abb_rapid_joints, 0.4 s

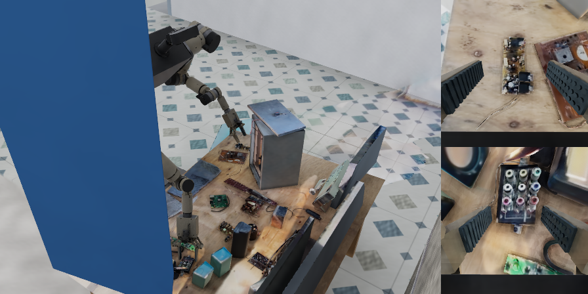R joints 3 87 145 31 59 -44 -44, 524 -430 22, 23 -34 -91, -92 -39 -9, 62. L joints 63 101 -74 -100 27 54 -21, 267 410 61, 53 4 -85, 6 -100 -1, 75. Camera 1230 -1235 1304, -46 68 -56, 83 56 0
T_ROB_R: MoveAbsJ [3.5,86.9,144.5,30.6,58.7,-44.1,-44.1], vmax, fine, tool0;
T_ROB_R: g_MoveTo 61.6;
T_ROB_L: MoveAbsJ [62.6,101.3,-74.2,-99.7,26.9,54.3,-21.0], vmax, fine, tool0;
T_ROB_L: g_MoveTo 74.6;

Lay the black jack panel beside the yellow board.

T_ROB_R: MoveAbsJ [3.2,87.1,144.6,30.1,58.6,-44.1,-44.3], vmax, fine, tool0;
T_ROB_R: g_MoveTo 39.9;
T_ROB_L: g_MoveTo 75.6;
